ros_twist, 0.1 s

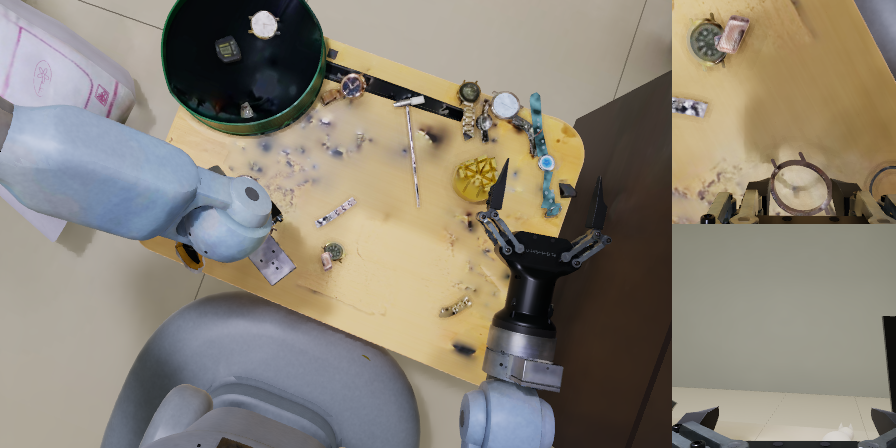R 475 -188 350, 98 19 3, 19 -98 1, 103. L 284 132 44, 0 0 -100, -87 50 0, 42. Camera 293 9 1056, 4 1 -100, 37 -93 1

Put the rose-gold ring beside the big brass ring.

right_twist: {linear: {x: 0.000, y: 0.000, z: 0.000}, angular: {x: 0.00, y: 0.00, z: 0.00}}
right_gripper: {position: 0.103}
left_twist: {linear: {x: -0.001, y: 0.048, z: -0.026}, angular: {x: 0.01, y: -0.04, z: 0.20}}
left_gripper: {position: 0.027}
